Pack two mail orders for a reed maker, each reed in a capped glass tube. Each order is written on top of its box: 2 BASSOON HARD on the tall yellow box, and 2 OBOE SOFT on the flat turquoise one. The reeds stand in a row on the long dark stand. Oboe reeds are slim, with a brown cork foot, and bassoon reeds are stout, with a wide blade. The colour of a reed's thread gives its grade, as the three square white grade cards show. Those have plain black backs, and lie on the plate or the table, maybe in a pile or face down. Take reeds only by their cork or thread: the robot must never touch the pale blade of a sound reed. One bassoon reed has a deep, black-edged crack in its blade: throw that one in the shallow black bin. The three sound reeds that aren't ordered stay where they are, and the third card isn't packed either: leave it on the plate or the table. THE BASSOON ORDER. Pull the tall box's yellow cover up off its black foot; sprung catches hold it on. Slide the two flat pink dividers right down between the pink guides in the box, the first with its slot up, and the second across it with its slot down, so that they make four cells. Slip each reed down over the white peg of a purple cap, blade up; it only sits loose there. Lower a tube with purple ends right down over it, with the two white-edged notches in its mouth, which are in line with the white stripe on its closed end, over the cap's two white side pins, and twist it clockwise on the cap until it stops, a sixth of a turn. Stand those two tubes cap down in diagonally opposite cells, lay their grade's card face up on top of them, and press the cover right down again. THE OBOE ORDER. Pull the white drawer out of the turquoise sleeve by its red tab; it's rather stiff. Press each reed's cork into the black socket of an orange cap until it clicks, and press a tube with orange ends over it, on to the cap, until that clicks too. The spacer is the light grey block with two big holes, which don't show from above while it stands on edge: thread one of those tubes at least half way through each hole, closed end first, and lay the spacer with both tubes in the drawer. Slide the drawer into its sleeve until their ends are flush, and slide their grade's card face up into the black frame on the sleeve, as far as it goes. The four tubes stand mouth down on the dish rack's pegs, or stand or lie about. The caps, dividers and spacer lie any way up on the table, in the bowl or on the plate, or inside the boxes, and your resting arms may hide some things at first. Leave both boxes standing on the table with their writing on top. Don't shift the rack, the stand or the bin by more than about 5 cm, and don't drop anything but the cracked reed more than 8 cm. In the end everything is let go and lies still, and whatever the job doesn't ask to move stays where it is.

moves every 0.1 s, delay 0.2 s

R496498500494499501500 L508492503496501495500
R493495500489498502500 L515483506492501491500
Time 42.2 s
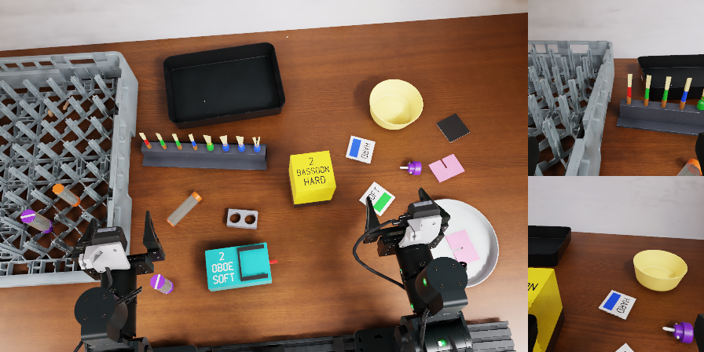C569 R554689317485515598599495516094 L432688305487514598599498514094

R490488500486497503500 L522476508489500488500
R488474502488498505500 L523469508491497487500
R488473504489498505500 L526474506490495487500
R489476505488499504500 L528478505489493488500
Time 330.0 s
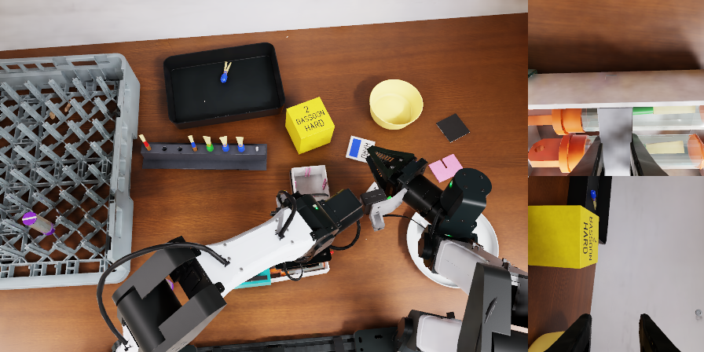C569 R546692339436518574489402514030 L511720294498600499598502518015

hold
R500501500500500500495 L500500500500500500533
R500501500500500500495 L500500499500500500533
R499501500500500500492 L500500499500500500523
R499501500500500500492
R500501500500500500492
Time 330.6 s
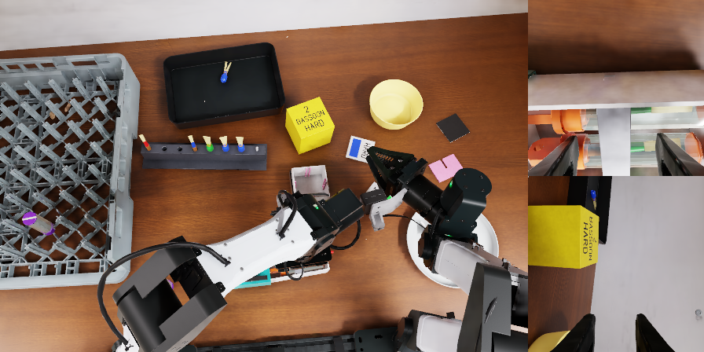C569 R546692339436518574489402514023 L511720294498600499598502518047

R500501500500500500492
R499501500500500500492
R499501500500500500494
R500502499499500500495
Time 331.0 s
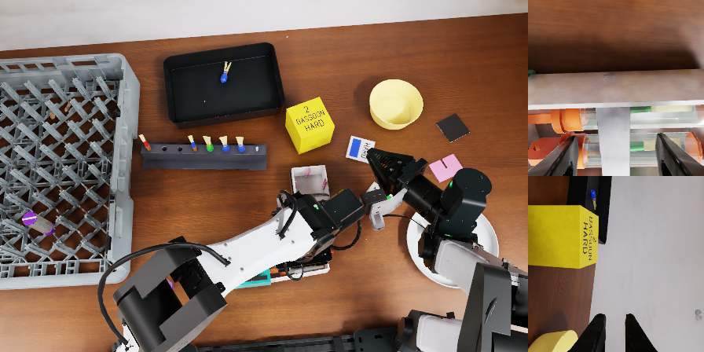C569 R546692339436517575489402513010 L511720294498600499598502518047

R500502500499500500495
R500502499
R500502499
hold
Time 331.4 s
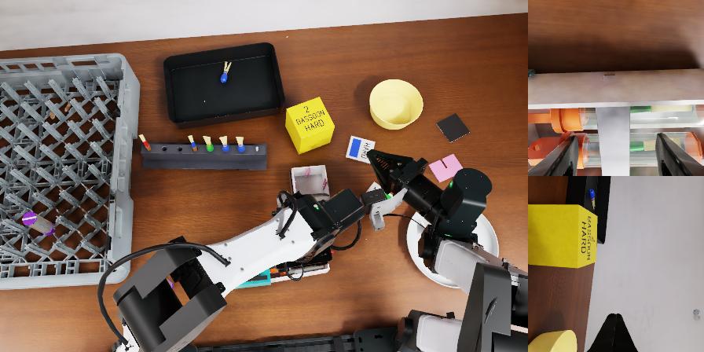C569 R546692339436517575489401513000 L511720294498600499598502518047

hold
R497504500493501505500 L500490500500500499500
R495505501487502510500 L501479501501500498500
R495505503482504513500 L502471502
R494503505481505515500 L506465505503500495500
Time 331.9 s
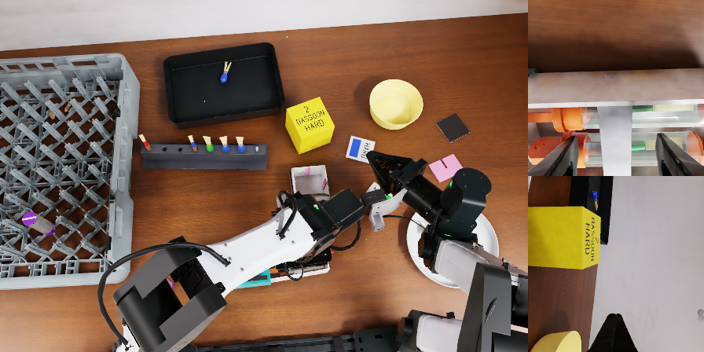C569 R545694338435520574492402519000 L510720293496600498598505518047

R495500506481506515500 L505463507503501494500
R495499506481507516500 L503464508502501494500
R495499505481508516500 L495473507499504494500
R494499505481508516500 L489480505497508494500
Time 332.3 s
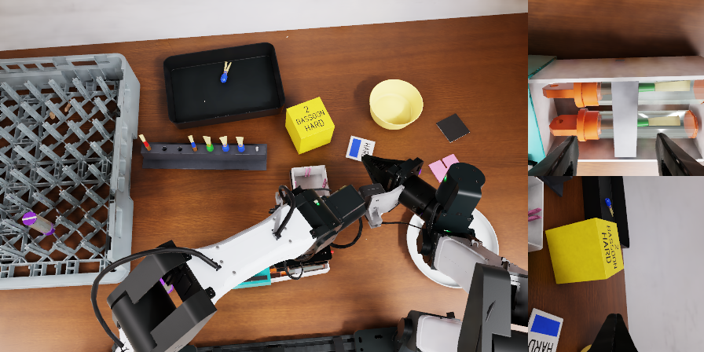C569 R544698339435527571507409541000 L510713293496600498598505518047

R494499504480508516500 L485483506497511492500
R495497505480509515500 L485486505496515491500
R495497504480509515500 L483489502496517491500
R495496504481510514500 L483491501495518491500
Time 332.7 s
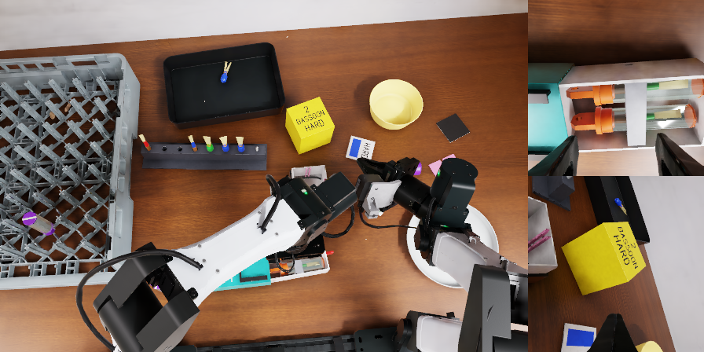C569 R542701338435534568523423560000 L506708296499600497599501511047

R494497503481510514500 L482492499495518490500
R494496503481510514500 L483492500496518489500
R494496503481511514500 L484493499497518489500
R494496503481511513500 L485493499497519488500
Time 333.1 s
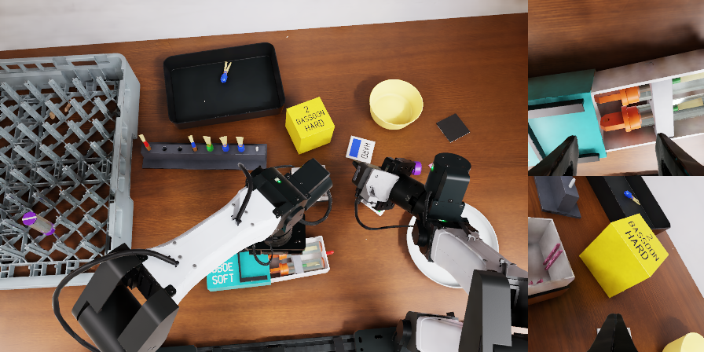C569 R540703338436541565537443573000 L499707297504600492600496497047

R494496502481511513500 L485494498498519487500
R495495501481512513500 L486494498499519487500
R495495501481512512500 L486494497500518486500
R495495500481512512500 L487494496500518486500
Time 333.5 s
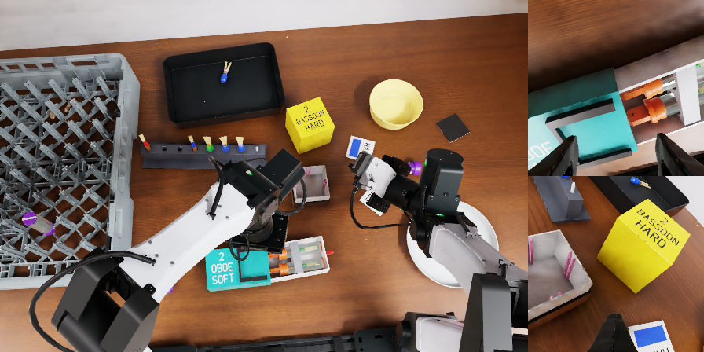C569 R538705336437548560550466580000 L493707297511599488598488483047

R495495501481513511500 L487495496500518486500
R494495500481513511500 L489495496501518486500
R494494499482514511500 L490495496502518486500
R495494499482514510500 L490495495503518485500
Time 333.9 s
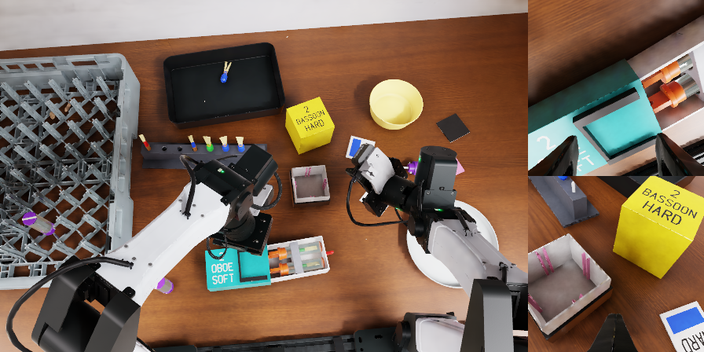C569 R537707334438556555561491578000 L487707297518597486593479469047

R495494498481515510500 L491495495504518485500
R495493498482515509500 L491495495505517485500
R495493498482515509500 L492495495505517485500
R495493497482516508500 L492495495506517485500
